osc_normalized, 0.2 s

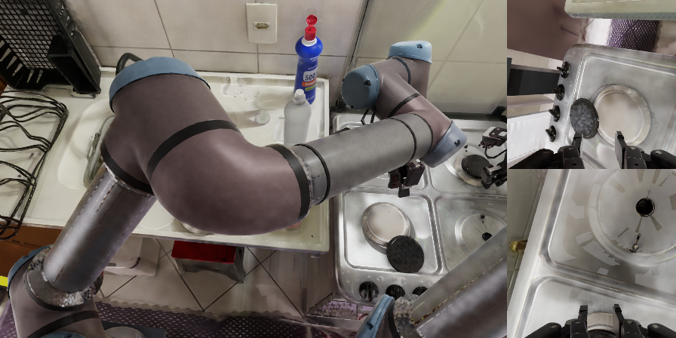R 523 -557 34, 0 -1 -100, -27 96 -1, 30. L 432 -271 137, -55 -16 -82, 79 23 -57, 38. Camera 77 -1 835, 47 10 -88, 11 -99 -5

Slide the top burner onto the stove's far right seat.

[0.026, 0.008, -0.025, 0.000, 0.000, 0.000, 0.32, 0.000, 0.000, 0.000, 0.000, 0.000, 0.000, 0.14]
